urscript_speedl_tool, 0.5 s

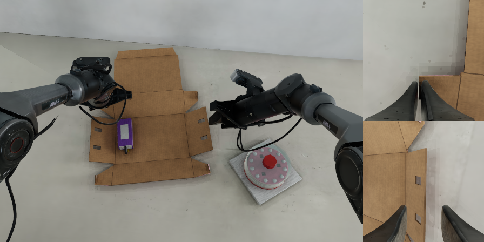R 95 647 386, -58 79 18, 81 58 7, 32. L -227 671 464, -25 89 39, 96 19 18, 2. Camera 713, 0 86 51, 100 0 0

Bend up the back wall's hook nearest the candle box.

speedl(in_tool([0.000, 0.000, 0.000, 0.00, 0.00, 0.00]), a=5) # right
rq_move(175) # right
speedl(in_tool([0.002, 0.005, 0.001, 0.11, 0.01, 0.00]), a=5) # left
rq_move(255) # left
